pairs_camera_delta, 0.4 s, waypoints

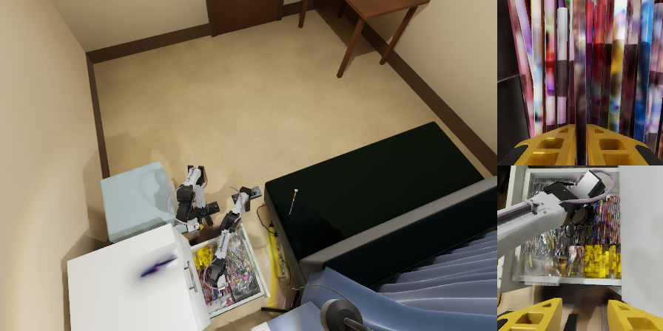R -285 350 1384, 22 85 48, -93 34 -17, 30. L -190 737 1655, -4 70 71, -95 20 -26, 5. Camera 1914, 0 -46 -89

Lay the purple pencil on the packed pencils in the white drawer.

R: rotation rx=-0.1 ry=+0.0 rz=+0.0 grip=+1 | L: position x=-1 y=+2 z=-7 rotation rx=-0.6 ry=-0.3 rz=+0.1 grip=-5
